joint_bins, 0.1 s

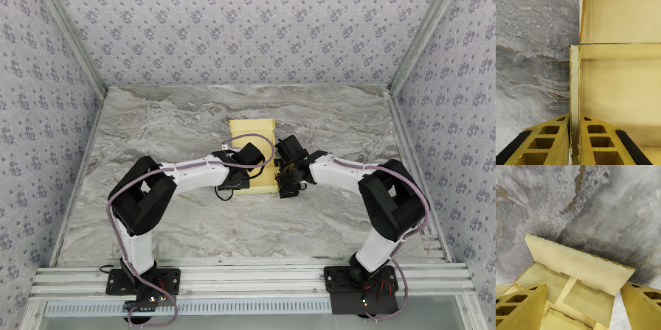R joints 34 97 53 -22 -1 113, 307 -97 32, 33 24 -91, -92 -14 -37, 68. L joints -49 107 68 -34 -19 -46, 305 59 33, 41 4 -91, 5 -100 -2, 6. Camera -186 15 942, 52 -1 -86, -1 -100 0

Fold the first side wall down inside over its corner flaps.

127 129 130 128 128 127 185 128 128 128 128 128 128 0
